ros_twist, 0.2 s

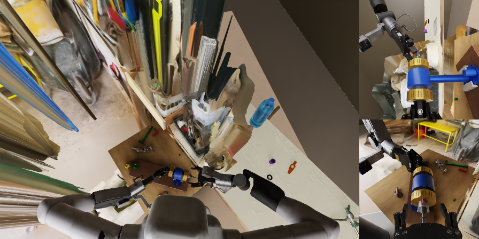R 291 -48 112, 17 85 -50, 98 -20 0, 70. L 318 87 99, 58 -81 -1, -1 1 -100, 24. Camera 37 12 1202, 47 2 -88, 5 -100 1

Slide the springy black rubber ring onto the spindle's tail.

right_twist: {linear: {x: -0.002, y: -0.059, z: 0.007}, angular: {x: -0.05, y: -0.05, z: 0.06}}
right_gripper: {position: 0.070}
left_twist: {linear: {x: 0.000, y: 0.000, z: 0.000}, angular: {x: 0.00, y: 0.00, z: 0.00}}
left_gripper: {position: 0.000}
